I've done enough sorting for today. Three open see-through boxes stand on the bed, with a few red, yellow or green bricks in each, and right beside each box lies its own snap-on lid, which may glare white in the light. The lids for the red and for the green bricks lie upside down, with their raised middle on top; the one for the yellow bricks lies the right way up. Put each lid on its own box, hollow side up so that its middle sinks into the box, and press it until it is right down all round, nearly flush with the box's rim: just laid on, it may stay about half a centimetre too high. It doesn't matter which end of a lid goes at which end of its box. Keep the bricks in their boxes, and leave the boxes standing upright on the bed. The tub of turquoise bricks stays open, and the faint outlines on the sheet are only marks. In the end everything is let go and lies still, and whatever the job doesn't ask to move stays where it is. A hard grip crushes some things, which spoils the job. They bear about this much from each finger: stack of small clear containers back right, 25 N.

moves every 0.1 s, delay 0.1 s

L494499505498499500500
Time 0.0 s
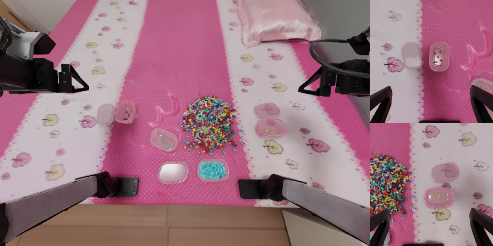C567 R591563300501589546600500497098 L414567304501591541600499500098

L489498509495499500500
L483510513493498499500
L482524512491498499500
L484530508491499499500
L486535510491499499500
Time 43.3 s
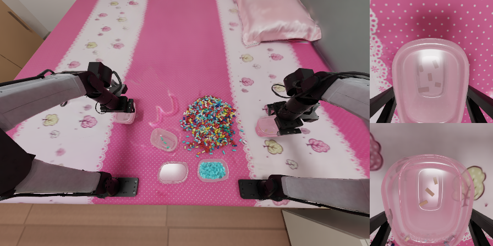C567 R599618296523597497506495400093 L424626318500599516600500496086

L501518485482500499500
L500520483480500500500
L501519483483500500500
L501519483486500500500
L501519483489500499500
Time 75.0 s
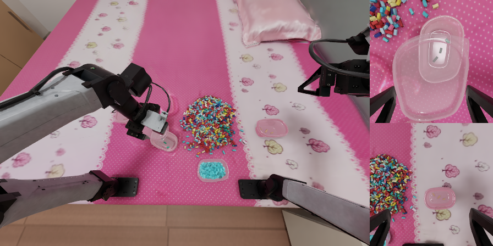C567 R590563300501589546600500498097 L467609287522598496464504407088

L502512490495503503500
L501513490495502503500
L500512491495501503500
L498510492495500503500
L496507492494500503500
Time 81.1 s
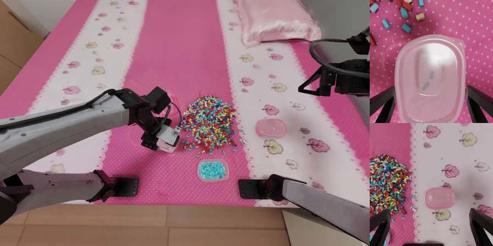C567 R590563300501589546600500498097 L475624279516598490462496408088

L487514496501501517500
L487514496500501515500
L487514496499500512500
L487514496498500510500
L487514496498500509500
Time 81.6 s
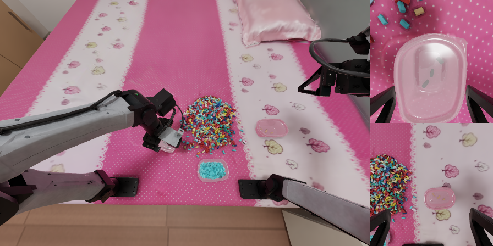C567 R590563300501589546600500498097 L475624279509599492461497408088

L487514496498500509500
L487514496498500509500
L487514496498500509500
L487514496498500509500
L494507498499500504500
L500501500500500500500
L500500500500500500514
L500500500500500500511
L500498500500500500507
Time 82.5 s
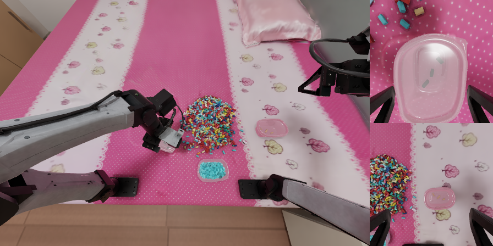C567 R590563300501589546600500498097 L475624279509599492461497408097

L499497500
L499487500
L499478500
L498463500
L498451499
L493446495
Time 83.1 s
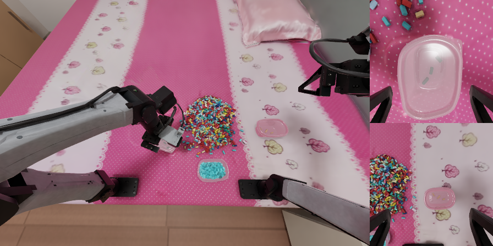C567 R590563300501589546600500498097 L475617280509599492461496408097

L488446490
L484454486
L483460485
L485472488
L489481492
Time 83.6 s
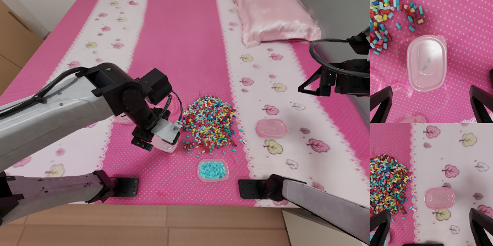C567 R590563300501589546600500498097 L473603277510599492461497408097

L493488496
L495490498
L496490500
L497490501
L499493501
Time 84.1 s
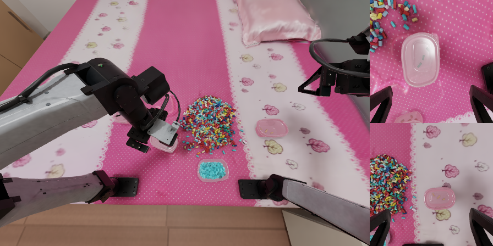C567 R590563300501589546600500498097 L472600275509599491461496408097

L499497501
hold
hold
hold
hold
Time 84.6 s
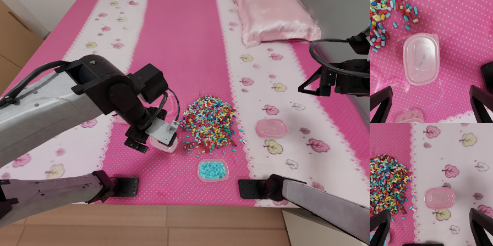C567 R590563300501589546600500498097 L472599275510599492461496408097

hold
hold
hold
hold
hold
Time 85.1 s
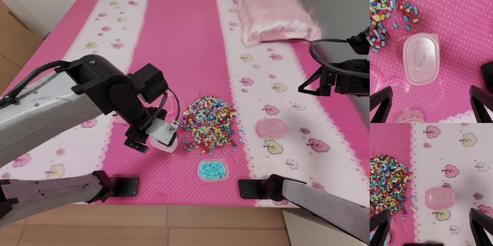C567 R590563300501589546600500498097 L471599275510599492461496408097

hold
hold
hold
hold
hold
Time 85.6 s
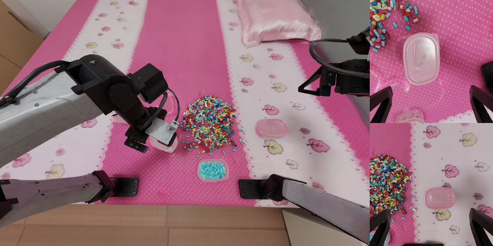C567 R590563300501589546600500498097 L471599275509599492461496408097

done
